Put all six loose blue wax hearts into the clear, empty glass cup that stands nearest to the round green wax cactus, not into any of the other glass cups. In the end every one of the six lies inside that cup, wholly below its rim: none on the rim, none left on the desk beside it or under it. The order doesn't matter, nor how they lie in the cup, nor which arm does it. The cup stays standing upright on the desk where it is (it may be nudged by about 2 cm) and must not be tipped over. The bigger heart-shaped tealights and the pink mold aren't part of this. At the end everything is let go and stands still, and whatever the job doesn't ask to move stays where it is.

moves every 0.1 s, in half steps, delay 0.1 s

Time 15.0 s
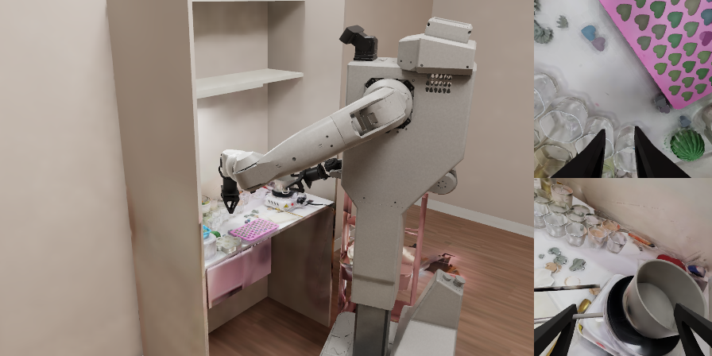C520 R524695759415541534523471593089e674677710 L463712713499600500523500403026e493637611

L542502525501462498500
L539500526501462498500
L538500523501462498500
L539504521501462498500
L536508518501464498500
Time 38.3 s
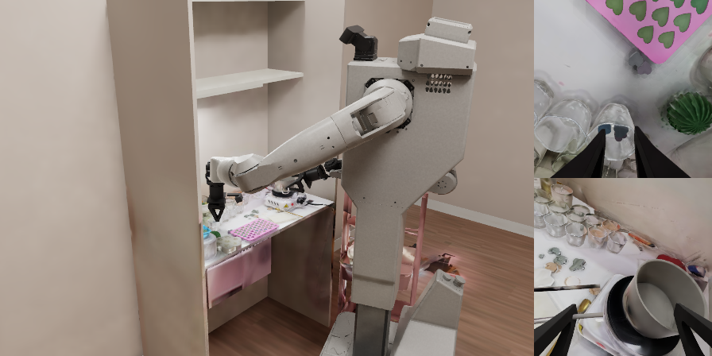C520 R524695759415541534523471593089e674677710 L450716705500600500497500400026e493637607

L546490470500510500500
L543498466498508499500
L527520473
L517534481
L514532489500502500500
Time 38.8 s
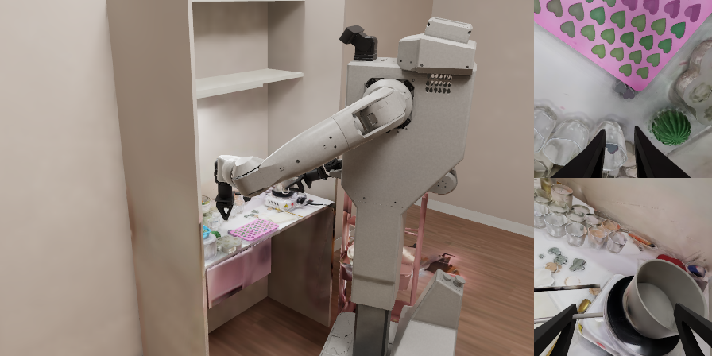C520 R524695759415541534523471593089e674677710 L459714700500600500491500400026e493637599

L512524492
L504518495
L500516496
L499514497
L499514497
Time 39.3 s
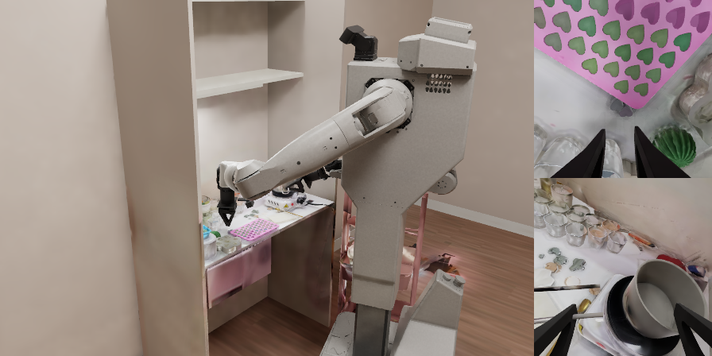C520 R524695759415541534523471593089e674677710 L461719699500600501490501400026e495639599

L501514498
L500516500
L502512501
L504506502
hold
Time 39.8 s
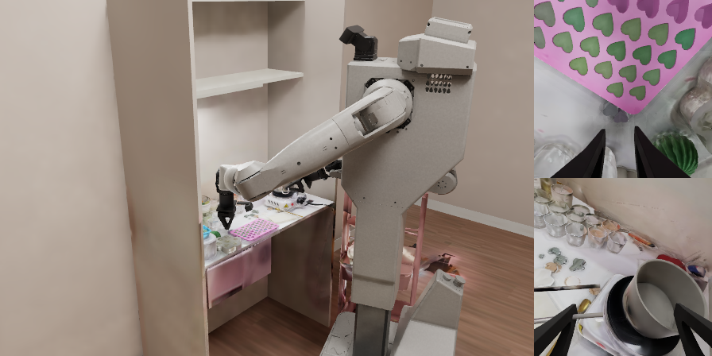C520 R524695759415541534523471593089e674677710 L460722698500600500491500400026e495640599

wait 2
L500508500
L501516498
L503522499
L503524497
L503518499
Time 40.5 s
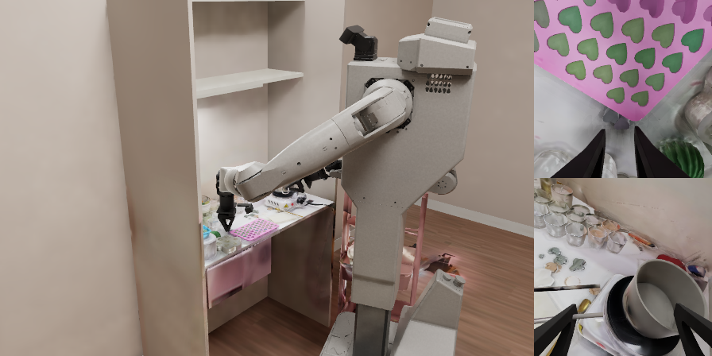C520 R524695759415541534523471593089e674677710 L460725699500600501490501400026e496641600

L503514499
L503510497498500499480
L503508497498500499480
L503504497500500500492
L503504497
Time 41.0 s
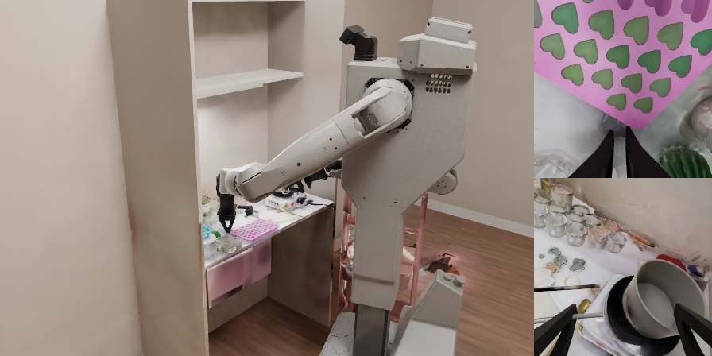C520 R524695759415541534523471593089e674677710 L460727699500600500490500400011e496642600

L502504496
L502504496
L496496498500498500504
L491488500
L487476501
L487464501
L486438503
L482412505
L462422523
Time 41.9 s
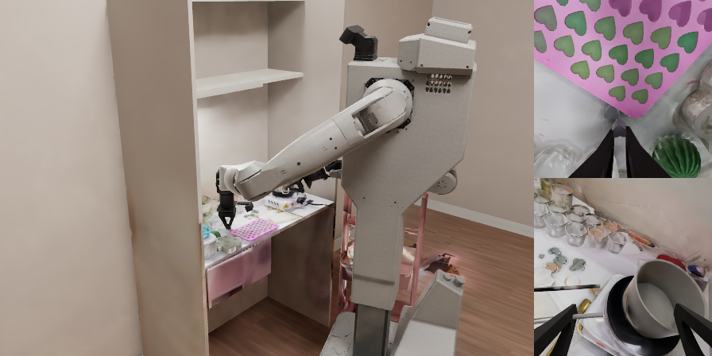C520 R524695759415541534523471593089e674677710 L460721699501600500490500400011e495640600

L445444535
L445464537
L473474532
L481490529
L479504524
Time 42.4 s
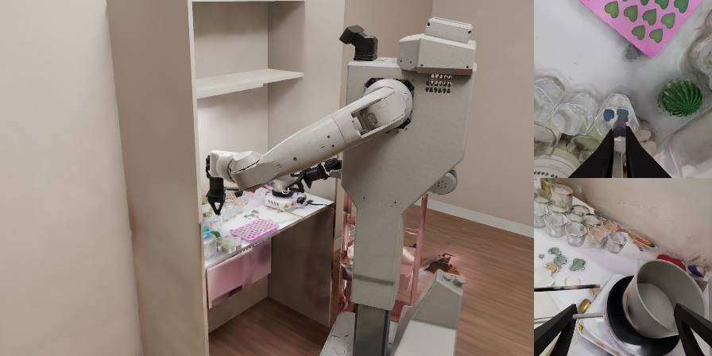C520 R524695759415541534523471593089e674677710 L450710706500600501491501400011e492635607

L472508518
L479502519
L485498515e503506523
L490500509e504506515
L496506505
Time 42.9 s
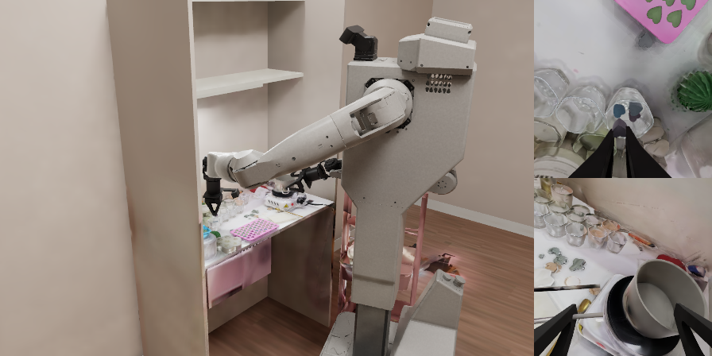C520 R524695759415541534523471593089e674677710 L446712709500600500491500400011e492636612

L498514499
L500516500
L501512503
L499504502
hold
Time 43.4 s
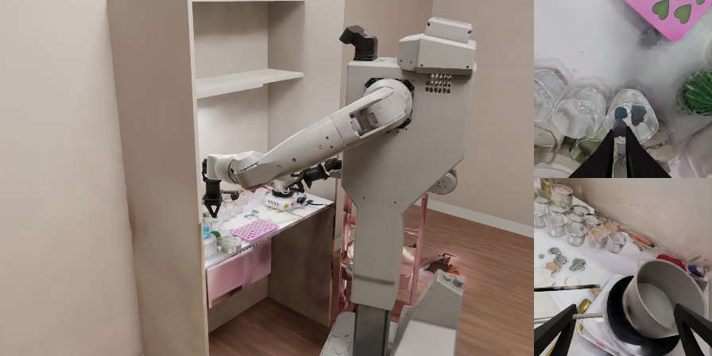C520 R524695759415541534523471593089e674677710 L446715709500600500491500400011e493637614

L497496501
L497496501
L496496500
L497496501
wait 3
L497504501
L496508500
L497506501500502500515
L502504501500502500515
L501502503500500500510
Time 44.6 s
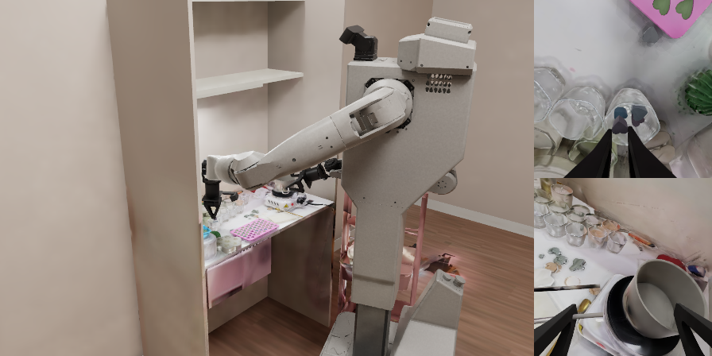C520 R524695759415541534523471593089e674677710 L445716709500600500491500400019e493637614

hold
hold
hold
L503488497501502498500
L509474495
L517476490500516500500
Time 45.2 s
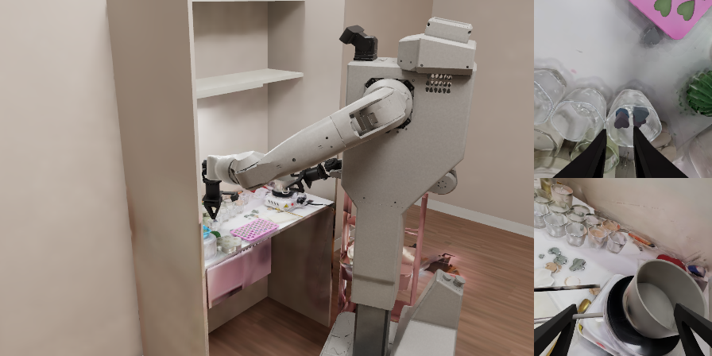C520 R524695759415541534523471593089e674677710 L446716710500600500490500401024e493637614

L519484486500530500500
L520492478499536502500
L529498478499536502500
L532498477500536500500
L531498479500538500500
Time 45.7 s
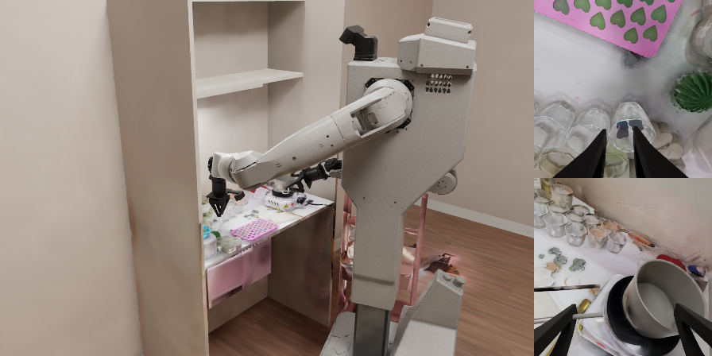C520 R524695759415541534523471593089e674677710 L453713707500600500463501407024e492635608

L528500480500538500500
L528498480500536500500e484468476
L525502483500536500500e482464481
L513496484498536504500
L506506492501520503500
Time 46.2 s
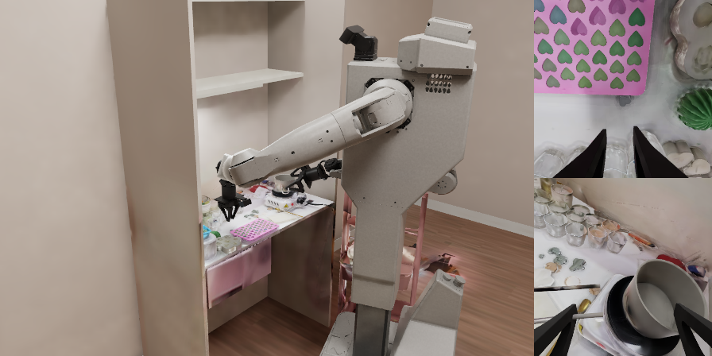C520 R524695759415541534523471593089e674677710 L463715703501600500433501425024e490631602

L506522492500508500500
L510528491e497494501
L510524491e495490502
L499514497
L489504504
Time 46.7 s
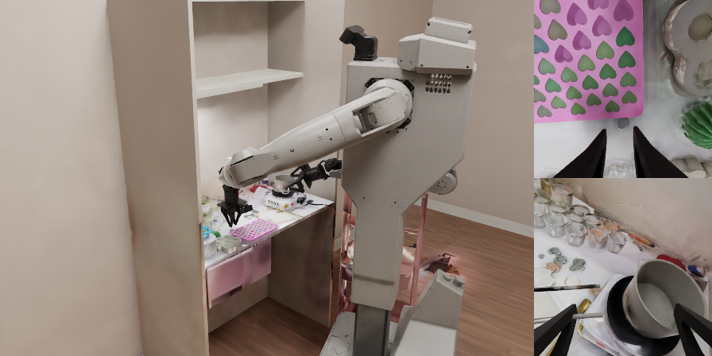C520 R524695759415541534523471593089e674677710 L465720700502600499428500430024e489631601

L491508505
L499510502
L501512503
L502516501
L500514500
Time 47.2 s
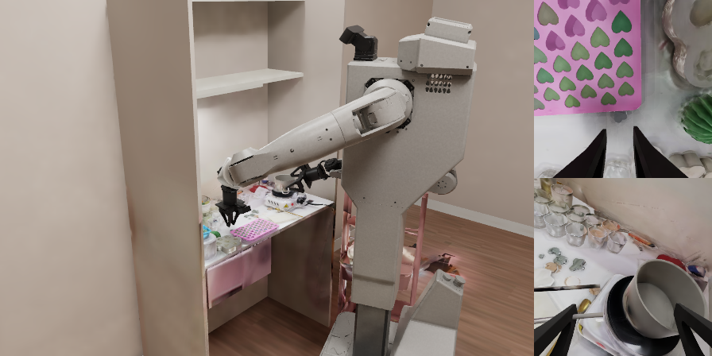C520 R524695759415541534523471593089e674677710 L463722701500600500429500430024e489631601

L500508500
hold
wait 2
L500508500
L500516500
L501520498
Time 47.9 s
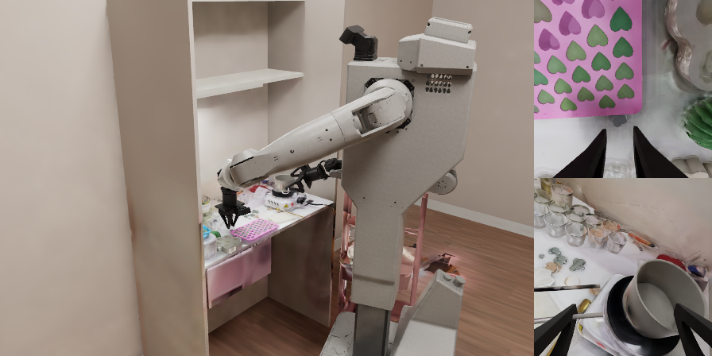C520 R524695759415541534523471593089e674677710 L463723701500600500429500430024e490632602

L503522497
L503518499
L502514501
L502508501500500500482
L502502501500500500482
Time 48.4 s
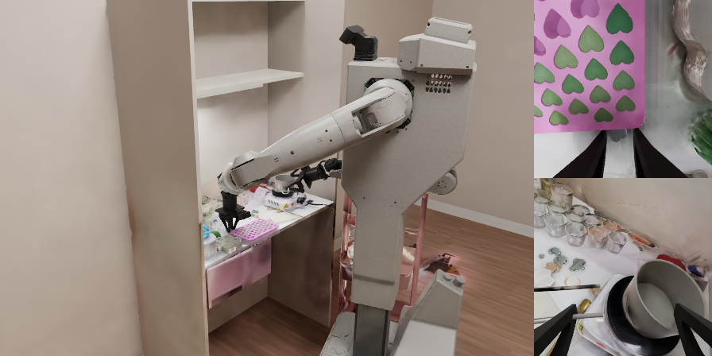C520 R524695759415541534523471593089e674677710 L463727701500600500429500430019e491634603

L500500500500500500493
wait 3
L495494502
L489486504
L487474505
L489466506
L484438506499492502500
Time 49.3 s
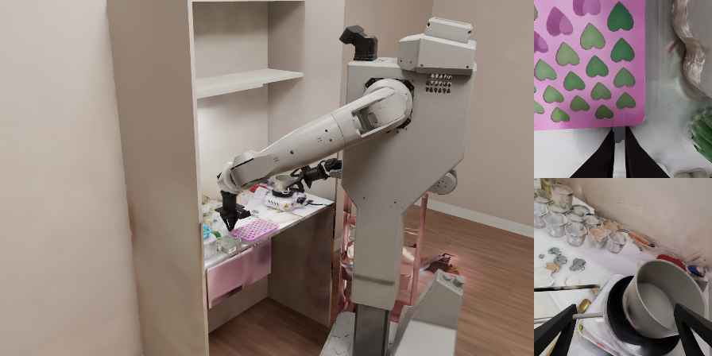C520 R524695759415541534523471593089e674677710 L462725701501600500429500430009e490632603

L484416506500484500500
L462426512502482501500
L431450509501482503500
L426470505499482502500
L456482505500488500500
